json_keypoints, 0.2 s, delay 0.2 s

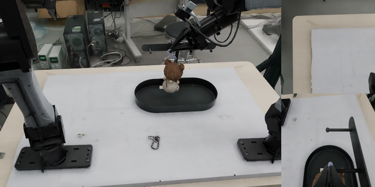R 253 -44 204, -3 83 -55, 100 -1 -6, 2. L 276 361 303, 46 1 -89, 1 -100 -1, 98. Camera -392 93 557, 77 -4 -64, -5 -100 0
{"right": {"points": [255.6, -144.0, 269.9, 241.5, -43.9, 204.4, 263.7, -44.1, 203.0]}, "left": {"points": [220.0, 359.4, 409.4, 276.4, 301.7, 302.8, 274.8, 419.9, 303.5]}}

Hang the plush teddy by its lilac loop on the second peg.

{"right": {"points": [262.1, -144.3, 270.6, 248.6, -44.0, 205.4, 268.6, -44.0, 204.3]}, "left": {"points": [220.0, 359.4, 409.6, 276.5, 301.7, 303.0, 274.9, 419.9, 303.7]}}
